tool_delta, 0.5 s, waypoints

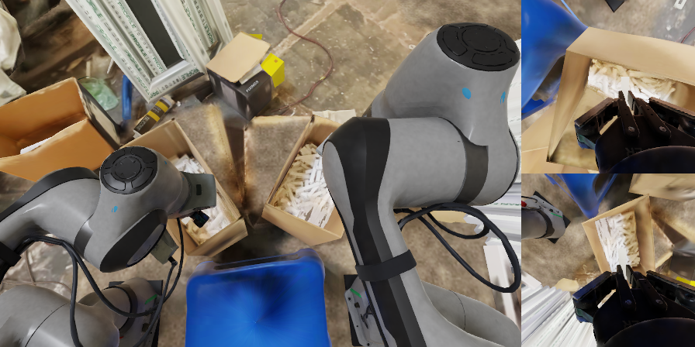R 199 521 190, 1 100 3, -72 -1 70, 14. L -175 650 111, -2 100 1, -78 -3 62, 14. Camera 908, 0 95 31, 100 0 0

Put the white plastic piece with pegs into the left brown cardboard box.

R500500500500500500486 L502491575503500498487
